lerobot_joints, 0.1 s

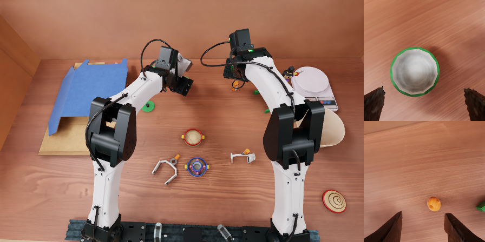R joints 13 137 122 -45 11 22, 577 -164 119, 52 -9 -85, -22 -97 -3, 42. L joints -18 136 109 -28 10 12, 560 52 76, 49 -32 -81, -53 -85 1, 78. Camera 49 6 752, 44 5 -90, 3 -100 -4
{"right_j1.pos": 12.5, "right_j2.pos": 136.7, "right_j3.pos": 121.5, "right_j4.pos": -45.1, "right_j5.pos": 10.9, "right_j6.pos": 22.0, "right_grip.pos": 46, "left_j1.pos": -17.5, "left_j2.pos": 136.3, "left_j3.pos": 109.1, "left_j4.pos": -27.8, "left_j5.pos": 9.8, "left_j6.pos": 11.9, "left_grip.pos": 85}

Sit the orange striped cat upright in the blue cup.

{"right_j1.pos": 12.0, "right_j2.pos": 138.1, "right_j3.pos": 117.8, "right_j4.pos": -43.1, "right_j5.pos": 11.4, "right_j6.pos": 22.3, "right_grip.pos": 46, "left_j1.pos": -17.2, "left_j2.pos": 137.4, "left_j3.pos": 109.8, "left_j4.pos": -24.7, "left_j5.pos": 8.0, "left_j6.pos": 9.7, "left_grip.pos": 87}
